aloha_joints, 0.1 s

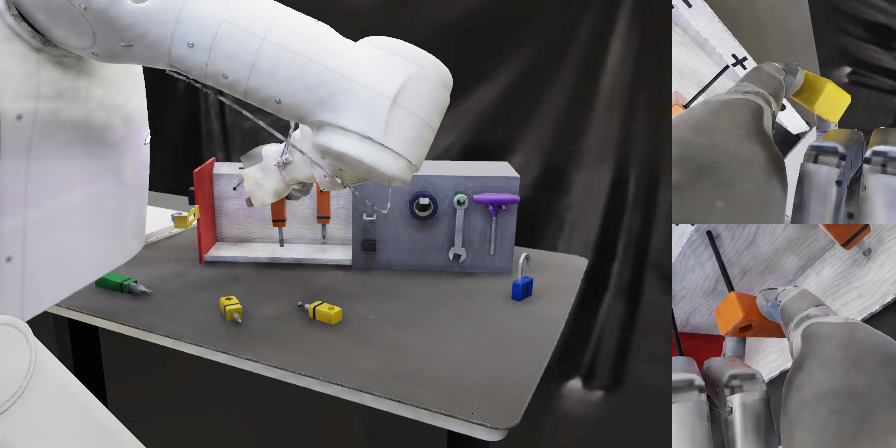R joints 52 -58 20 100 136 -39 4, 458 -96 127, 85 38 -37, 41 -91 0, 21, tips -42 -85 195, -40 -113 194, -23 -77 97, -3 -80 91, 15 -86 82. L joints 102 -12 -12 85 -138 39 0, 545 -71 268, 64 35 -68, 54 -84 7, 22, tips -41 84 196, -41 114 196, -20 77 100, 0 78 93, 19 82 85. Camera -416 -695 397, 84 46 -29, 48 -87 0
[1.777, -0.209, -0.215, 1.483, -2.410, 0.673, 0.000, 0.23, -0.041, 0.084, 0.196, -0.041, 0.114, 0.196, -0.020, 0.077, 0.100, 0.000, 0.078, 0.093, 0.019, 0.082, 0.085, 0.913, -1.004, 0.354, 1.748, 2.377, -0.674, 0.070, 0.22, -0.042, -0.085, 0.195, -0.040, -0.113, 0.194, -0.023, -0.077, 0.097, -0.003, -0.080, 0.091, 0.015, -0.086, 0.082]

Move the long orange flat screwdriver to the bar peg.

[1.777, -0.209, -0.215, 1.483, -2.410, 0.673, 0.000, 0.00, -0.041, 0.083, 0.196, -0.041, 0.113, 0.196, -0.020, 0.077, 0.100, 0.000, 0.078, 0.093, 0.019, 0.082, 0.085, 0.861, -1.021, 0.404, 1.773, 2.363, -0.677, 0.078, 0.00, -0.042, -0.085, 0.195, -0.040, -0.113, 0.194, -0.023, -0.077, 0.098, -0.003, -0.080, 0.091, 0.015, -0.087, 0.082]
